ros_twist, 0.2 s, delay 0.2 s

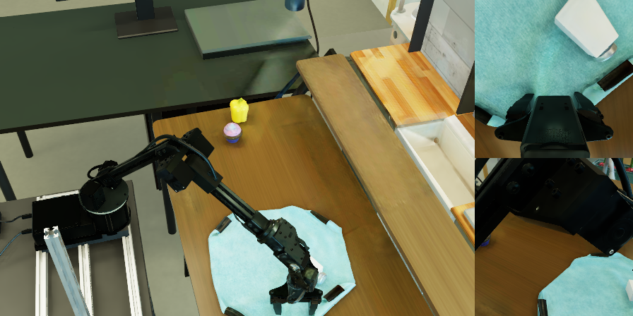R 323 -272 15, 2 -1 -100, 96 -26 3, 55. Camera 76 -806 1030, 17 68 -72, 97 -24 0

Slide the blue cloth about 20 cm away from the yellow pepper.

twist: {linear: {x: 0.002, y: -0.002, z: 0.045}, angular: {x: -0.01, y: 0.00, z: 0.01}}
gripper: {position: 0.056}
